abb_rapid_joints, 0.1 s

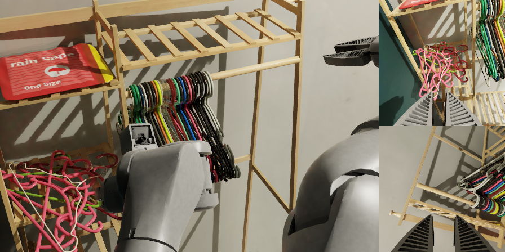R joints -101 -54 86 -168 -25 62 70, 366 -262 394, 91 5 -40, -16 96 -23, 37. L joints 123 62 -68 -158 -118 59 52, 406 297 244, 76 -2 -64, -21 -95 -22, 20. Camera -220 573 824, 68 -50 -54, -59 -81 0
T_ROB_R: MoveAbsJ [-101.4,-54.4,85.8,-167.6,-24.8,62.4,70.2], vmax, fine, tool0;
T_ROB_R: g_MoveTo 37.0;
T_ROB_L: MoveAbsJ [122.6,62.0,-67.8,-157.6,-117.6,59.3,51.9], vmax, fine, tool0;
T_ROB_L: g_MoveTo 20.4;

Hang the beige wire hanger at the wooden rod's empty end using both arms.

T_ROB_R: g_MoveTo 38.3;
T_ROB_L: MoveAbsJ [114.0,60.9,-58.8,-149.9,-113.1,59.0,50.0], vmax, fine, tool0;
T_ROB_L: g_MoveTo 20.0;
